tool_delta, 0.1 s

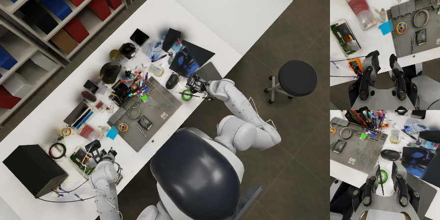R 133 1099 324, -75 59 31, 37 -1 93, 32. L -312 1049 -75, -20 90 38, 85 -4 52, 25. Camera 1264, 0 99 15, 100 0 0

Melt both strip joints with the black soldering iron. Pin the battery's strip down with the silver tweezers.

R474497497503499497498 L473496522504465496493
